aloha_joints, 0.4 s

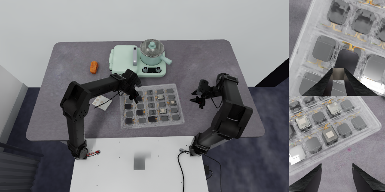R joints -23 88 61 -63 -37 -90, 276 -311 119, 22 55 -80, 92 -39 -2, 43. L joints -36 112 76 -33 9 27, 335 19 48, 17 -35 -92, -91 -42 0, 16. Camera -145 -11 916, 48 -3 -88, -3 -100 2
[-0.629, 1.947, 1.331, -0.568, 0.159, 0.465, 0.18, -0.397, 1.529, 1.067, -1.107, -0.649, -1.574, 0.49]

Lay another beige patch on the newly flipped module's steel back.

[-0.713, 2.081, 1.550, -0.643, 0.196, 0.527, 0.11, -0.399, 1.525, 1.078, -1.111, -0.674, -1.583, 0.49]
